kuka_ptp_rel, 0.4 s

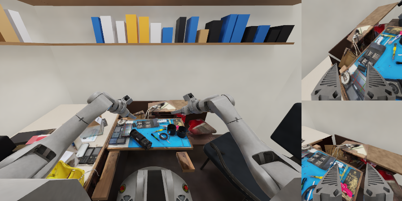R joints -62 -26 -9 -105 6 -65 28, 463 -198 150, 74 30 -61, 45 -89 10, 107. L joints 56 37 27 -114 1 71 -30, 436 184 148, 71 -18 -68, -57 -71 -41, 112. Base. Camera -240 24 606, 89 0 -46, -1 -100 0

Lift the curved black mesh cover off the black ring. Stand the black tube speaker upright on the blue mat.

R: PTP_REL {A1 4.37, A2 -8.19, A3 -6.04, A4 3.17, A5 1.23, A6 2.48, A7 10.00}
R: GRIP(107.6)
L: PTP_REL {A1 -11.39, A2 9.19, A3 15.94, A4 -2.01, A5 1.60, A6 -0.38, A7 -11.09}
L: GRIP(111.9)
